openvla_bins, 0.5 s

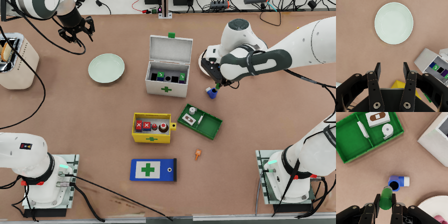R 244 -137 1099, 0 46 89, -54 -74 39, 24. L -346 -296 972, 11 41 91, 89 -45 9, 49. Camera 1070, 0 -44 -90

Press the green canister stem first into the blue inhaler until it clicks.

128 128 128 128 128 128 1 117 126 127 129 120 145 143
